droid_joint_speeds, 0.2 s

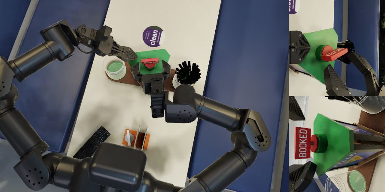R joints -85 -45 75 -126 46 -25 83, 479 -19 268, 73 21 -65, -29 96 -2, 94. L joints -107 52 -114 -90 72 8 -51, 501 61 227, 2 -83 -56, -100 -3 0, 0. Camera 166 -68 1259, 17 4 -98, 22 -98 -1

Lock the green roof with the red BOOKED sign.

[-0.01, -0.02, -0.01, -0.02, -0.01, 0.01, 0.01, 0.13, 0.00, 0.00, 0.00, 0.00, 0.00, 0.00, 0.00, 1.00]
